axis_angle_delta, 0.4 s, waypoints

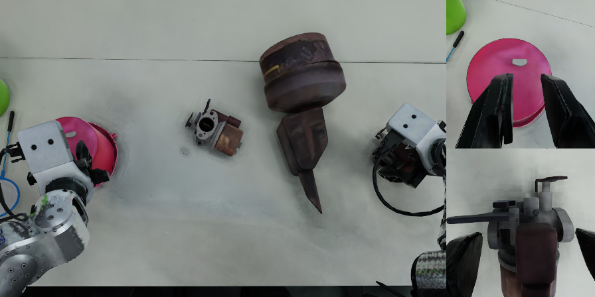R 314 -312 36, 20 23 -95, 74 -67 0, 79. L 293 206 132, 71 23 -67, 31 -95 0, 25. Camera 159 3 721, 23 -3 -97, 1 -100 3

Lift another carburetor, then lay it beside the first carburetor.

right rotation: -0.54 -0.56 -0.63 0.1; gripper: 3.8
left position: 0.1 0.0 0.1; rotation: 0.21 -0.87 0.45 0.3; gripper: 2.6
